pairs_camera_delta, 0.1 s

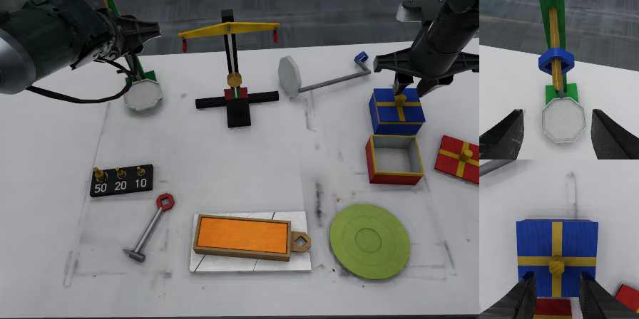R 304 -129 606, 8 36 93, 100 2 -9, 33. L -208 -193 551, -17 -27 95, 97 -21 11, 51. Camera 569, -7 -52 -85

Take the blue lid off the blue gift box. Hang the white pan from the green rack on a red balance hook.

R: position x=+0 y=+0 z=+0 grip=+1 | L: position x=-5 y=-19 z=-4 rotation rx=+3.9 ry=-0.1 rz=-2.1 grip=+1
